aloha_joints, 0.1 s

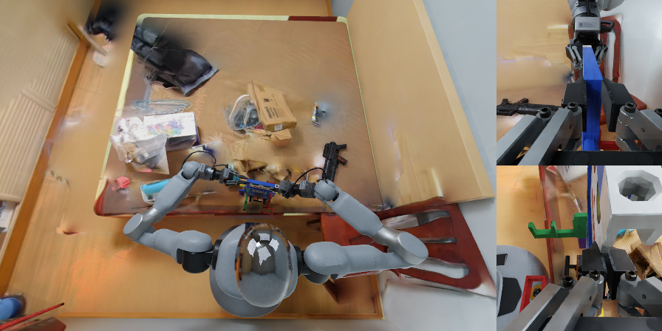R joints -8 11 -45 125 48 -16 -37, 321 -66 350, 11 78 -61, 99 -12 2, 5. L joints 43 -31 6 -103 -58 -9 67, 334 54 428, -11 -99 0, -99 11 -2, 16. Camera 68 44 1454, 32 2 -95, 8 -100 1
[0.752, -0.545, 0.105, -1.804, -1.013, -0.161, 1.170, 0.16, -0.141, 0.192, -0.789, 2.180, 0.835, -0.277, -0.640, 0.05]

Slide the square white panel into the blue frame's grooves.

[0.750, -0.546, 0.108, -1.806, -1.013, -0.158, 1.172, 0.00, -0.141, 0.191, -0.790, 2.181, 0.836, -0.277, -0.639, 0.35]
